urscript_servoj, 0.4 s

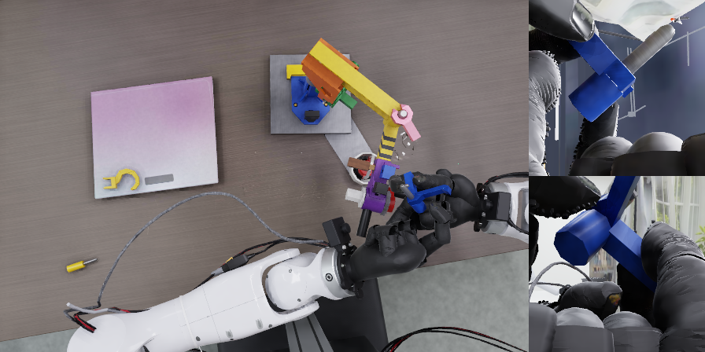R joints -4 -9 -35 -108 139 34 39, 370 -161 369, 69 48 54, 27 -87 41, 8, tips 18 -133 189, 17 -155 186, -2 -123 118, 10 -123 107, 23 -120 99. L joints 51 -66 -3 -103 135 43 3, 332 -177 376, 76 -65 -1, -30 -36 89, 27, tips -22 121 197, -21 158 195, -27 122 116, -12 121 111, 6 120 104. Camera 347 50 1167, 8 -1 -100, -16 -99 0
servoj([-0.0640, -0.1628, -0.6084, -1.8893, 2.4346, 0.5975, 0.6865]) # right
rq_move(234) # right
set_thumb([0.018, -0.133, 0.189]) # right
set_index([0.017, -0.155, 0.186]) # right
set_middle([-0.002, -0.123, 0.118]) # right
set_ring([0.010, -0.123, 0.107]) # right
set_little([0.023, -0.120, 0.099]) # right
servoj([0.8930, -1.1601, -0.0607, -1.7912, 2.3522, 0.7465, 0.0603]) # left
rq_move(179) # left
set_thumb([-0.022, 0.121, 0.197]) # left
set_index([-0.021, 0.158, 0.195]) # left
set_middle([-0.027, 0.122, 0.116]) # left
set_ring([-0.012, 0.121, 0.111]) # left
set_little([0.006, 0.120, 0.104]) # left

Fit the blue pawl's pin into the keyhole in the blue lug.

rq_move(255) # right
set_thumb([0.017, -0.132, 0.190]) # right
set_little([0.024, -0.120, 0.099]) # right
servoj([0.8980, -1.1135, -0.0584, -1.8406, 2.3589, 0.7476, 0.0551]) # left
rq_move(172) # left
set_thumb([-0.022, 0.122, 0.197]) # left
set_index([-0.020, 0.157, 0.194]) # left
